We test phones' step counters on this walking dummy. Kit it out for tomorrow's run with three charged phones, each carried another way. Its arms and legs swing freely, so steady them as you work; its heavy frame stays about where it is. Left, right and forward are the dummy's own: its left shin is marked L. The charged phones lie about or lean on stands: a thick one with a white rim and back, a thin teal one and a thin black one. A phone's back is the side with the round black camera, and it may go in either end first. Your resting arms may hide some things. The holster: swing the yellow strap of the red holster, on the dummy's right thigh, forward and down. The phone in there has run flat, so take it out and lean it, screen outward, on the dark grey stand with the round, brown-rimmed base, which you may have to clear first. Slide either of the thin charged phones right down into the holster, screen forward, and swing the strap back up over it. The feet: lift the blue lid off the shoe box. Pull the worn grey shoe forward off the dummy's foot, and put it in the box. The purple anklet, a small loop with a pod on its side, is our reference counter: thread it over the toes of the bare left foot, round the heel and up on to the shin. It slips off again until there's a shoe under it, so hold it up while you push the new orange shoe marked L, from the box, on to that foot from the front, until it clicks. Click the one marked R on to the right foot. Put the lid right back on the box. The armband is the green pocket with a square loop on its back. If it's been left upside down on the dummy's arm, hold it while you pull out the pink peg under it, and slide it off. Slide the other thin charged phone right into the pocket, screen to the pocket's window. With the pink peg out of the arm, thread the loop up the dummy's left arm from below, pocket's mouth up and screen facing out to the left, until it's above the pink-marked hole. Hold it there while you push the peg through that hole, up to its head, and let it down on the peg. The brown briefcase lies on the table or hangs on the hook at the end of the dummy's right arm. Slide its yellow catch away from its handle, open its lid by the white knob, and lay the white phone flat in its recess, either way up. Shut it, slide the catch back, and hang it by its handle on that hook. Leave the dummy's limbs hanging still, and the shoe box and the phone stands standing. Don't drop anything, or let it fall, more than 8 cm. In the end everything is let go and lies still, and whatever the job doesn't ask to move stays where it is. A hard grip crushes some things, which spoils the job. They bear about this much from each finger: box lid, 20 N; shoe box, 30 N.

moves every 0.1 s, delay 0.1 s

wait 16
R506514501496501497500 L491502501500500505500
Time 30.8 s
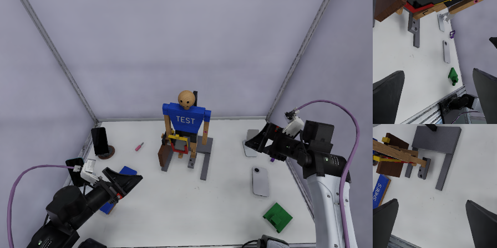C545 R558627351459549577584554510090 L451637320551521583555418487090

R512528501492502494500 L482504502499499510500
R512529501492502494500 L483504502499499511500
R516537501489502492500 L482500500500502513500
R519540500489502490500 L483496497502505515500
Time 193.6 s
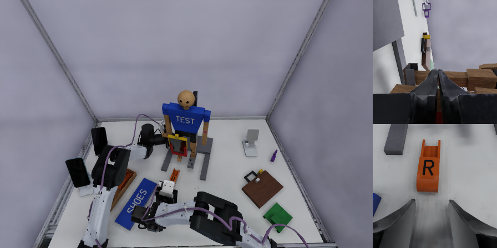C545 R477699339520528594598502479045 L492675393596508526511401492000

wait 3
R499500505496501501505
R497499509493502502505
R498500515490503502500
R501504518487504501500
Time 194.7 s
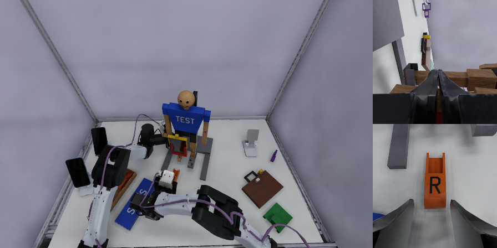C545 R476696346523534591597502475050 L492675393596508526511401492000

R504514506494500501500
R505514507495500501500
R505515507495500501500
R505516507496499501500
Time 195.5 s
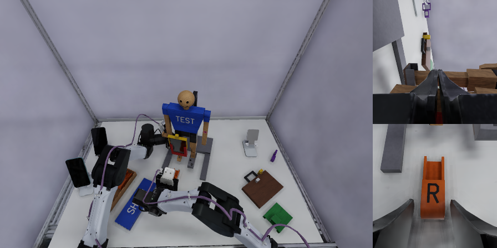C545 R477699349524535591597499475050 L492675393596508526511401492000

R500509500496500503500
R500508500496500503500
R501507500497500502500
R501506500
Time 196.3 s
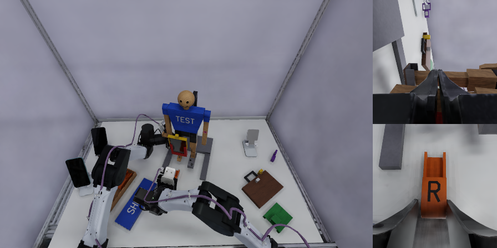C545 R477701349523539589597500475034 L492675393596508526511401492000

R501500499500500500470
R501500499500500500470
R501500499500500500470
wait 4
R501489495500499499490
R502478490502498499490
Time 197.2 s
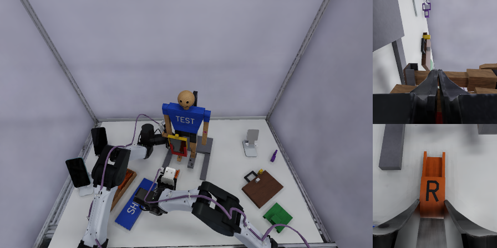C545 R477701349523538590597501475031 L492675393596508526511401492000

R503472488503497498490
R504466489504496499490
R500466496505496500490
R497467504506497502490
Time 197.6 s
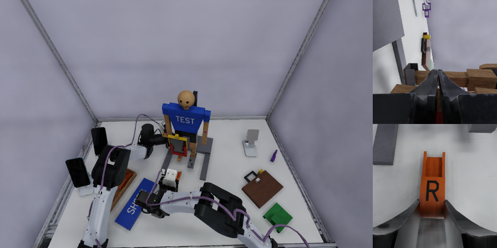C545 R480700346523538589597496477031 L492675393596508526511401492000

R493471511506499504490
R493475513506499504490
R495475514505500504490
R496476512505500504490
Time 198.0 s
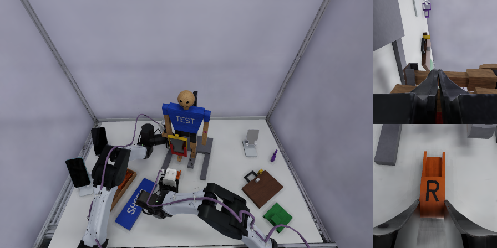C545 R480698347520538590598496480031 L492675393596508526511401492000

R495475510505500504490
R493475507505500505490
R493475506505500505490
R493475506505500505490
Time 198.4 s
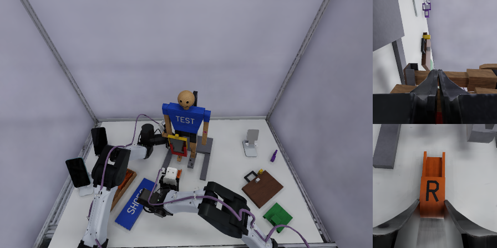C545 R481698348521538590598495480031 L492675393596508526511401492000

R493475505505500505490
R494477505505501504490
R496482504504501503490
R498490504503501501490
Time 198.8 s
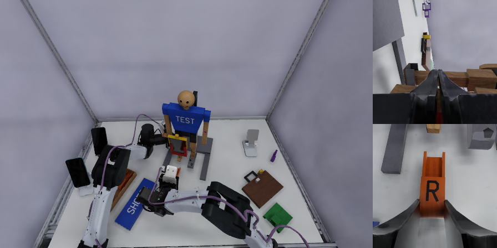C545 R479694349519537591598499480031 L492675393596508526511401492000

R499494503
R499495503
R499496502
R499498501
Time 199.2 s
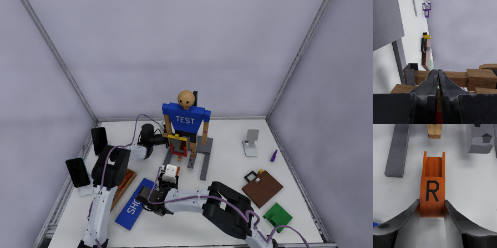C545 R479692349519535592598500480031 L492675393596508526511401492000

hold
hold
R501503500
R501503500
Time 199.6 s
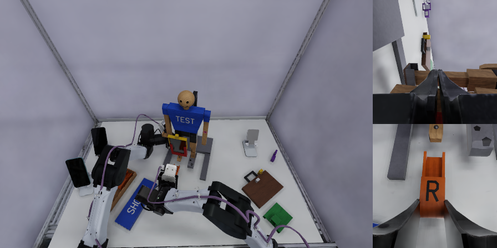C545 R479691350519534592598501480031 L492675393596508526511401492000

R501503500
R501503500
R501503499
R501503499
R501503499
R502503505
R503502510499500498490
R504502514
R504502515
R500503510 L499500500
R498504504 L499500499
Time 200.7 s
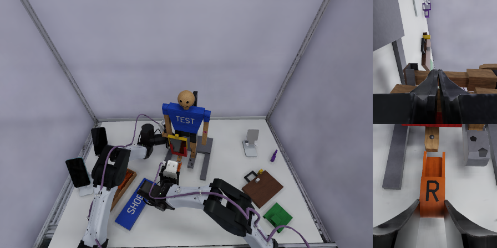C545 R481690354521534592597499478031 L492675393596508526511401492000

R496506499 L499501497498500501500
R497506497 L499502496497500501500
R497506497 L499502494496500501500
R497507497 L498502493495500502500
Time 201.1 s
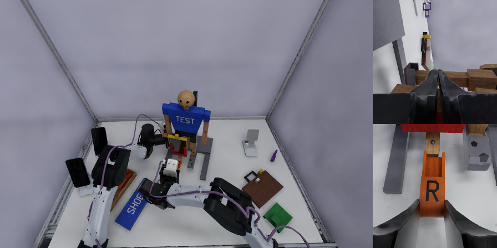C545 R480690355521533592598499478031 L492675393596509526511401494000

R498507497 L498502491495500502500
R498507497 L497502491495500502500
R499506497 L497499491496501501500
R498504498 L497496491
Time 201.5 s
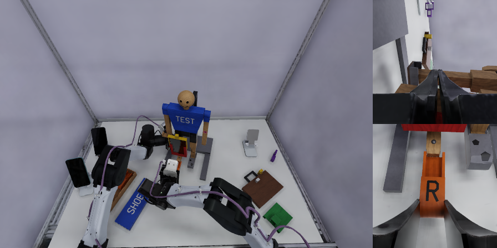C545 R480691355520534592598499479031 L492677392596511526512401498000

R500501501 L498492493
R501499505 L499492492
R502496508 L499492492
R504493511501500500490 L499491492
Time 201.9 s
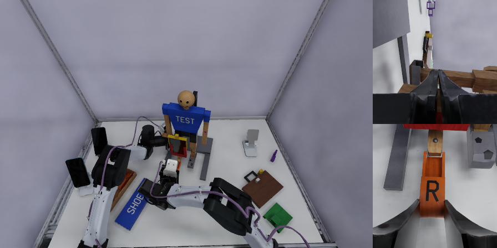C545 R480691355519535592598498480031 L492678392596512526513401500000

R505491514 L499490493
R504490515503501502490 L499489495
R503488515503501502490 L500489497
R503488513503501502490 L500492498
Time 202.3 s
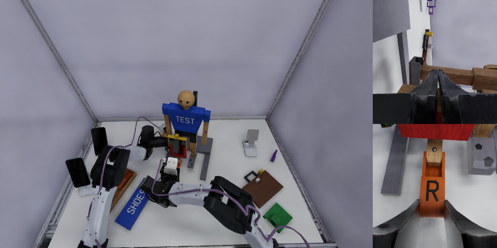C545 R481692358520534592598497480031 L491678391596513526513401501000

R503489513 L500496499
R504489513
R504490513
R504491513
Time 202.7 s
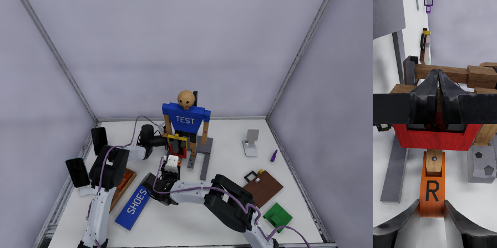C545 R481691361520533592598497480031 L491676390596512525512401500000

R503491512502500502490
R503491511503500502490
R502492508
R501491507
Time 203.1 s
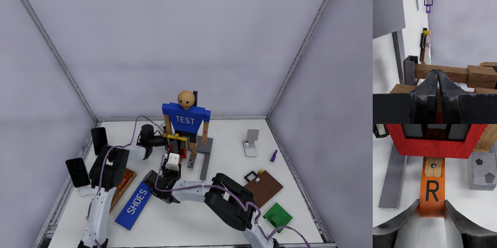C545 R482691363519533593598497481031 L491676390596512525512401500000

R502491506
R501491506502501502490
R501491506502501503490
R501490506502501503490
